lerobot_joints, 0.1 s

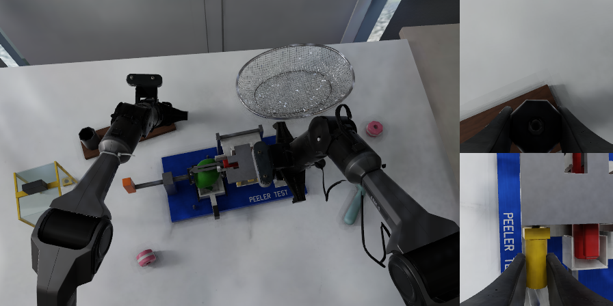R joints 19 112 -83 24 57 -94, 380 -104 114, 8 36 -93, 98 13 14, 16. L joints -19 137 -109 6 33 -16, 579 150 60, 56 -6 -82, -12 -99 -1, 36. Camera 84 9 893, 41 -3 -91, -7 -100 0
{"right_j1.pos": 18.7, "right_j2.pos": 111.9, "right_j3.pos": -82.5, "right_j4.pos": 23.9, "right_j5.pos": 57.4, "right_j6.pos": -94.0, "right_grip.pos": 16, "left_j1.pos": -18.7, "left_j2.pos": 136.9, "left_j3.pos": -109.1, "left_j4.pos": 5.9, "left_j5.pos": 33.0, "left_j6.pos": -15.9, "left_grip.pos": 36}

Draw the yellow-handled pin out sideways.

{"right_j1.pos": 18.7, "right_j2.pos": 111.7, "right_j3.pos": -82.2, "right_j4.pos": 24.0, "right_j5.pos": 57.3, "right_j6.pos": -94.2, "right_grip.pos": 0, "left_j1.pos": -18.8, "left_j2.pos": 136.9, "left_j3.pos": -108.9, "left_j4.pos": 6.0, "left_j5.pos": 32.6, "left_j6.pos": -16.0, "left_grip.pos": 51}
